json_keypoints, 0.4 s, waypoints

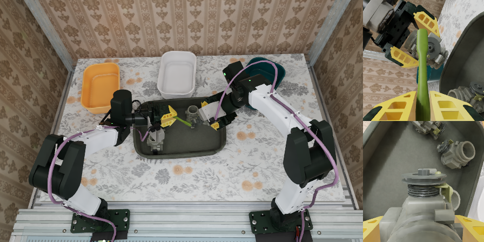R 327 -78 159, 5 59 -81, 80 46 39, 59. L 317 48 184, 15 -97 -17, -33 11 -94, 12. Camera -154 -19 956, 50 4 -86, 1 -100 -5
{"right": {"points": [320.2, -148.8, 256.0, 295.0, -96.1, 143.9, 358.4, -60.0, 174.6]}, "left": {"points": [298.1, 165.1, 204.4, 311.3, 50.1, 169.1, 321.7, 46.5, 199.0]}}

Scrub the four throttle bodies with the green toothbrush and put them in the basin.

{"right": {"points": [318.3, -141.7, 272.9, 311.4, -69.4, 175.4, 339.2, -51.6, 194.1]}, "left": {"points": [301.9, 157.6, 210.8, 318.0, 41.1, 184.7, 323.7, 39.4, 203.8]}}
